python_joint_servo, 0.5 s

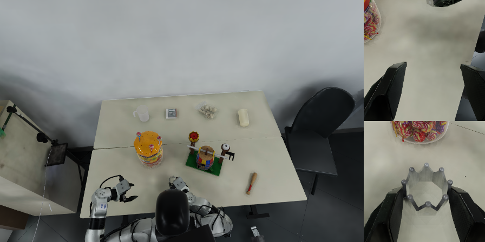R joints -19 -24 37 -43 41 50 -30, 252 13 58, 75 51 -42, 57 -82 1, 42. L joints 24 74 48 -24 -42 28 -78, 188 207 135, 28 -72 -64, -93 -38 1, 56. Camera -106 -13 1159, 57 -3 -82, -5 -100 0
right.servo_j([-0.336, -0.426, 0.639, -0.749, 0.709, 0.869, -0.532])
right.gripper.move(0.042)
left.servo_j([0.420, 1.294, 0.842, -0.411, -0.737, 0.492, -1.359])
left.gripper.move(0.056)

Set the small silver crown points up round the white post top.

right.servo_j([-0.521, -0.696, -0.136, -0.869, 1.740, 1.248, -0.768])
right.gripper.move(0.000)
